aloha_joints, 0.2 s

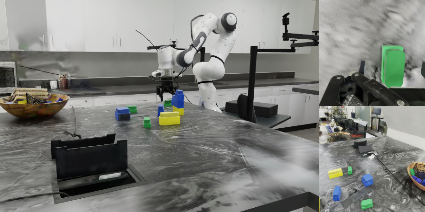R joints -21 -37 -15 -172 -16 129 -33, 213 -154 26, -12 0 -99, -17 98 3, 88. Camera 1552 961 325, -73 -65 -18, -67 75 1
[-0.362, -0.646, -0.269, -3.009, -0.281, 2.255, -0.577, 1.00]

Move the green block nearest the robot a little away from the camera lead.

[-0.348, -0.634, -0.287, -3.024, -0.298, 2.297, -0.535, 0.55]
